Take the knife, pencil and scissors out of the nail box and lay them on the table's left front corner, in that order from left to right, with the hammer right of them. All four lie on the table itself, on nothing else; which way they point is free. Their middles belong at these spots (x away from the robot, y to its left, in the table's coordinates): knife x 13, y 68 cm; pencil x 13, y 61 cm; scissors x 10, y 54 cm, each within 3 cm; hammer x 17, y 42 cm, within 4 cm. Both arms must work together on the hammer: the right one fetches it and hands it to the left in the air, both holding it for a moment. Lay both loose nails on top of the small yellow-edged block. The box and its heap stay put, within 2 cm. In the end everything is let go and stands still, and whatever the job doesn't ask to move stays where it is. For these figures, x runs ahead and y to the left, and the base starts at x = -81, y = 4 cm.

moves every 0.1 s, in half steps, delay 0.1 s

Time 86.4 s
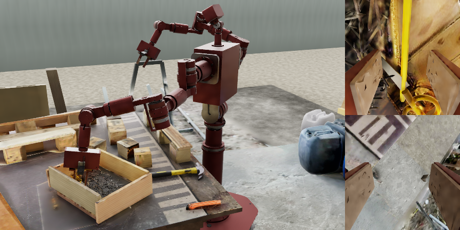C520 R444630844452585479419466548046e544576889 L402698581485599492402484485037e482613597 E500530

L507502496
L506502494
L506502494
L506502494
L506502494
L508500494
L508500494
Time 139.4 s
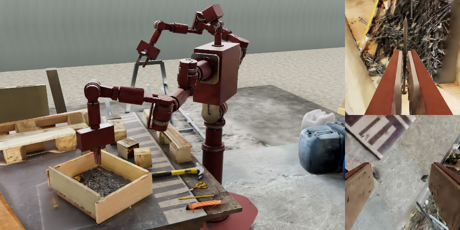C520 R444630844452585478419466548046e543576889 L424671575500600500578500563003e491614594 E500530

hold
L499500512e500498500
L500498543506502499498e505494497
L506498585514506497498e511488494
L521498620518508491498e515482494
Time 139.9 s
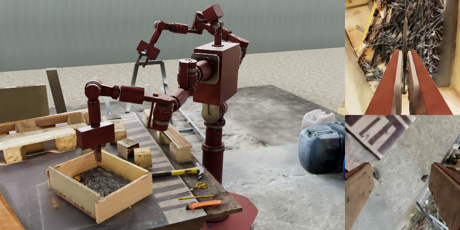C520 R444630844452585478419466548046e543576889 L424670585501600505579497561003e492612594 E500530

L544498647519510485498e517476493
L572498661520512478498e520472491
L600496664521512471498e519470492
L623492652518512466498e515468494
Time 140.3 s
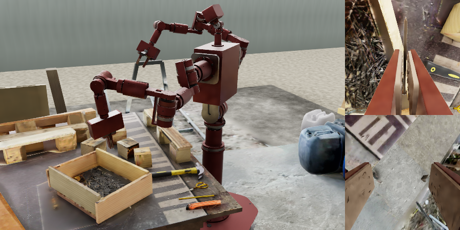C520 R444630844452585478419466548046e543576889 L437669619516597520581476553003e495607592 E500530

L635488630514512463498e512468496
L629486602509510466498e508470498
L603486570504508473498e504478500
L566488540502506483498e500486500
